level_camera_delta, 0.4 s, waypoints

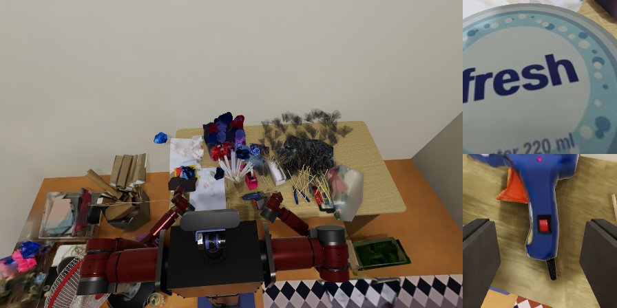R 170 1318 564, -14 94 31, 92 1 39, 47. L -275 1299 726, 2 62 79, 100 0 -3, 78. Camera 1391, 0 82 57, 100 1 0

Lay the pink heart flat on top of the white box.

R500500500500500500499 L499486479500500500499
